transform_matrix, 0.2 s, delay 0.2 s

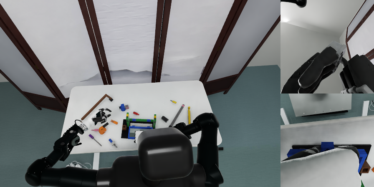R 279 34 69, 13 2 -99, 9 100 3, 26, tips -18 139 186, -13 180 189, -25 143 149, -46 148 144, -68 151 138. L 393 214 267, 14 -90 41, 94 0 -33, 26, tips 44 118 189, 45 184 194, 49 130 148, 69 134 140, 89 138 129. Camera -104 41 1182, 57 -2 -82, -4 -100 -1
right matrix: -0.987 0.087 0.132 0.279 0.091 0.996 0.021 0.034 -0.129 0.033 -0.991 0.069; gripper: 0.026; thumb: -0.018 0.139 0.186; index: -0.013 0.180 0.189; middle: -0.025 0.143 0.149; ring: -0.046 0.148 0.144; little: -0.068 0.151 0.138
left matrix: -0.295 0.944 0.145 0.393 -0.439 0.001 -0.899 0.214 -0.849 -0.329 0.414 0.267; gripper: 0.026; thumb: 0.044 0.118 0.189; index: 0.045 0.184 0.194; middle: 0.049 0.130 0.148; ring: 0.069 0.134 0.140; little: 0.089 0.138 0.129

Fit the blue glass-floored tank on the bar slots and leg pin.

right matrix: -0.988 0.086 0.130 0.285 0.089 0.996 0.022 0.034 -0.128 0.033 -0.991 0.065; gripper: 0.000
left matrix: -0.295 0.944 0.145 0.393 -0.439 0.000 -0.898 0.214 -0.849 -0.329 0.415 0.267; gripper: 0.030; index: 0.045 0.183 0.194
